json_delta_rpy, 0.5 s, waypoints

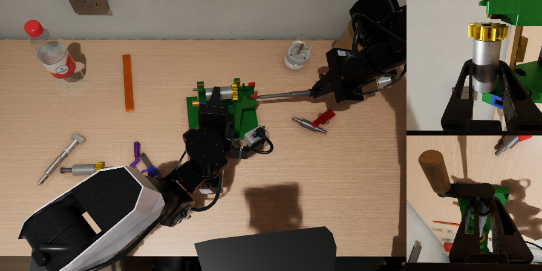R 395 -222 118, 13 36 -93, -99 2 -13, 12. L 392 -4 145, 96 -23 -17, -17 -1 -98, 25. Camera 100 56 683, 37 -4 -93, -12 -99 0

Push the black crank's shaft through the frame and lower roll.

{"right": {"position": {"x": 0.3, "y": 15.6, "z": 0.2}, "rotation": {"roll": -0.1, "pitch": -0.1, "yaw": 0.2}, "grip": 0.00}, "left": {"position": {"x": -0.3, "y": 3.0, "z": -5.9}, "rotation": {"roll": -0.3, "pitch": -0.2, "yaw": 0.8}, "grip": 0.00}}
